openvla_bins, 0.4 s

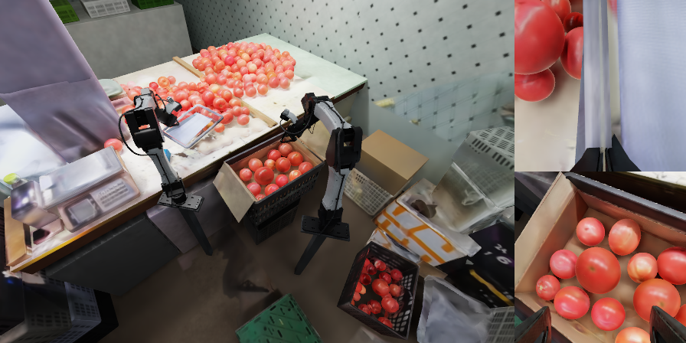R 133 -164 994, -64 43 64, 39 -54 75, 66. L -435 -260 1119, 32 12 94, 81 48 -34, 3. Camera 891, 0 -62 -78

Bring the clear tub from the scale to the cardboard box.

128 128 128 128 128 128 172 172 125 142 128 142 146 0
